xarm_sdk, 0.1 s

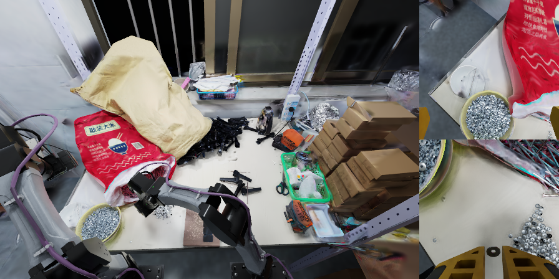R 228 214 93, 12 47 -88, 77 -60 -22, 10. L 236 443 354, 46 41 -79, 67 -74 0, 93. Camera -91 -50 827, 69 -1 -72, -3 -100 -1
right.set_servo_cartesian([228.1, 213.9, 92.8, -166.1, -25.5, 45.8])
right.set_gripper_position(88)
left.set_servo_cartesian([236.1, 443.0, 354.5, 179.7, -37.8, 42.1])
left.set_gripper_position(850)

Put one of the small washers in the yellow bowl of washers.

right.set_servo_cartesian([222.2, 264.9, 117.2, -169.6, -33.9, 54.6])
right.set_gripper_position(24)
left.set_servo_cartesian([236.2, 443.1, 354.3, 179.7, -37.8, 42.1])
